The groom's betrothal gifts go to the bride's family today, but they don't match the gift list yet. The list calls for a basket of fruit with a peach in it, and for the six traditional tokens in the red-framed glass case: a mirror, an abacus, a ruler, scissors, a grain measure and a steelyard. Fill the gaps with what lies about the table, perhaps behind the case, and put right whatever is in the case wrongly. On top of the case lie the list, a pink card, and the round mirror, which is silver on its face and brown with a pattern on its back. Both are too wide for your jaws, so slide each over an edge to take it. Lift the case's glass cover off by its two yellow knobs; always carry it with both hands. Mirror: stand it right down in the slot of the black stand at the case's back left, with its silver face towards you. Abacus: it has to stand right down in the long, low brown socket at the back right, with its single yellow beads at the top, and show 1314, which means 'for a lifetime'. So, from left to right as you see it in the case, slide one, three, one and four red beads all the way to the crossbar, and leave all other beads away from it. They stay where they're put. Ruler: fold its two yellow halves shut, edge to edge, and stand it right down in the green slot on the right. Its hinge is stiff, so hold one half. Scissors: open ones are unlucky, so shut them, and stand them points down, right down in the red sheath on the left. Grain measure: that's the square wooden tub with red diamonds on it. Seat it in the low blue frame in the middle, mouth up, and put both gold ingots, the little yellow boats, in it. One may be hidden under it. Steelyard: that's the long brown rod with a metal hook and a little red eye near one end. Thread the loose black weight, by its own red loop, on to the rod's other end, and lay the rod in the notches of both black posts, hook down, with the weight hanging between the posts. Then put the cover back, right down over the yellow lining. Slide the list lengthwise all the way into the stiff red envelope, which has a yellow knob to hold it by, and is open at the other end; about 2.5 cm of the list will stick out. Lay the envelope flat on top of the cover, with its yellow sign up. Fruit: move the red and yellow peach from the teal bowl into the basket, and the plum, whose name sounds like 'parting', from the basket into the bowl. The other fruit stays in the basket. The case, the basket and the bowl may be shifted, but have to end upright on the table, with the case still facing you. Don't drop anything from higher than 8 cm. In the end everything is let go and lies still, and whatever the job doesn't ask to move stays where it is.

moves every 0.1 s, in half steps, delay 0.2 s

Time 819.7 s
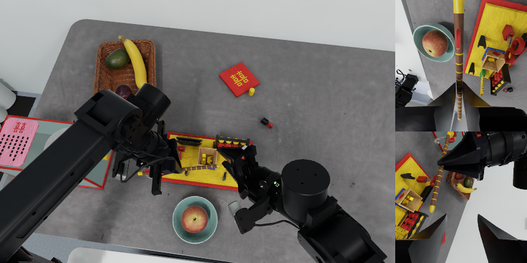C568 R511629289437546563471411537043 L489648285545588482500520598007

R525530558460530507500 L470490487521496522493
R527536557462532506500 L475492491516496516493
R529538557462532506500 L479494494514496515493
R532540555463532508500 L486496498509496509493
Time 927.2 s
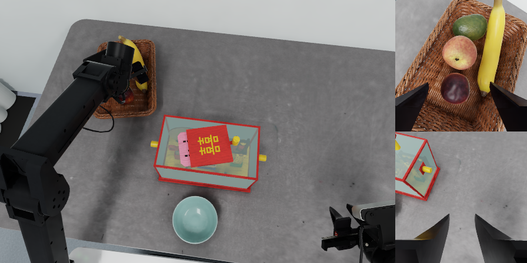C568 R574642263492577563599500513035 L440668358479583552588494547087

L506496479492508501500
L506498481492506501500
L504500479492506501500
L504498479494506503500
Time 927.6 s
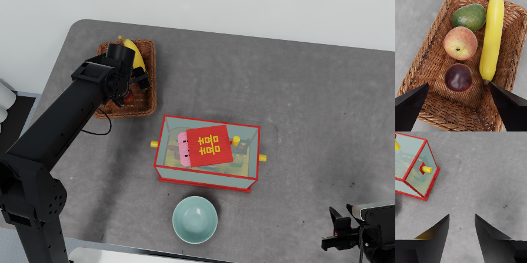C568 R574642263492577563599500513035 L441668354480585549591497542087

L506496479494506501500
L504498485494506501500
L503500490
L501500494
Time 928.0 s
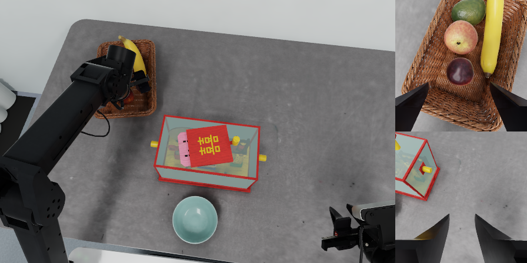C568 R574642263492577563599500513035 L442667351480586547592500539087

L502498496
L502500496
hold
hold
hold
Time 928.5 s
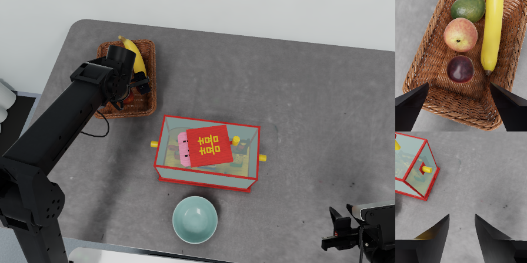C568 R574642263492577563599500513035 L442667350481587546593500538087

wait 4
L495520511
L493542523
L490556531
L487560530
L489546527
